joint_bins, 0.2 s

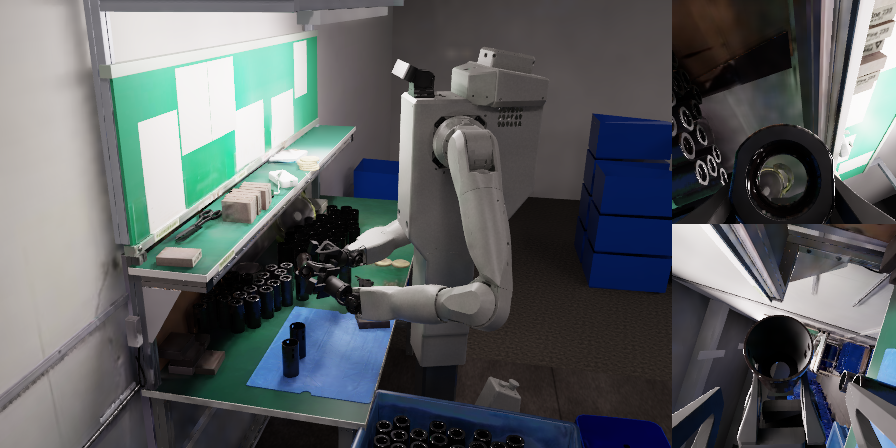R joints 23 -25 19 107 -86 -14 31, 412 -64 216, 69 69 23, 33 -1 -94, 76. L joints 1 44 -50 -106 107 -10 31, 442 27 230, 67 -71 24, -34 -1 94, 46. Camera 557 1793 1029, -11 -93 -34, -99 11 0

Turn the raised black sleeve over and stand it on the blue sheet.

120 133 131 127 128 128 121 198 128 128 128 128 128 128 128 113
